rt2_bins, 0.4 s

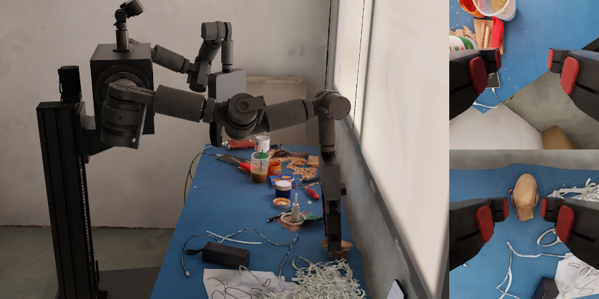R 617 -377 55, 11 -4 -99, -23 -97 1, 78. L 385 286 170, 0 0 -100, -81 -59 0, 106. Camera 76 -1767 884, 13 93 -34, 99 -14 0

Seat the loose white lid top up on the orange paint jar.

0 117 150 171 122 98 160 4 128 128 128 128 128 128 1
